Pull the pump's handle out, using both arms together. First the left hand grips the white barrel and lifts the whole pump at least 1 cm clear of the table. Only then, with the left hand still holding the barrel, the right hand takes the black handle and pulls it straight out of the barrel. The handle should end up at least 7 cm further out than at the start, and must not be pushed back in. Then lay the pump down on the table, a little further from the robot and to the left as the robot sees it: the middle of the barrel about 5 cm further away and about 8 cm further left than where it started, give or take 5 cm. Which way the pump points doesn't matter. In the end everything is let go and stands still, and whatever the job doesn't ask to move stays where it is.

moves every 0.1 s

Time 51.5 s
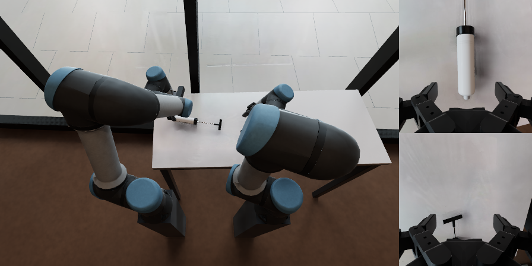C562 R546739388460591507482500402085 L464750414520598495480500402085

hold
hold
hold
hold
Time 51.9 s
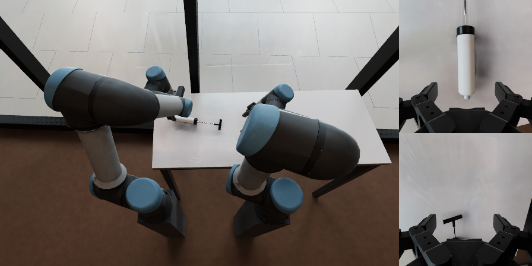C562 R546739388460591507482500402085 L464750414520598496480500402085

done
